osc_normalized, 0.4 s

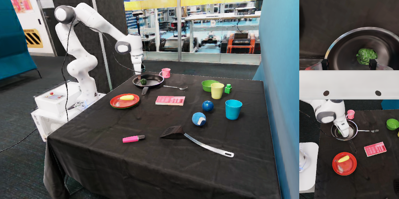R 365 150 103, 2 0 -100, -45 89 0, 78. Camera 1009 -917 558, -42 78 -47, 90 44 -9

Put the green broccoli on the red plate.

[-0.011, 0.193, -0.004, -0.006, 0.004, 0.021, -0.96]
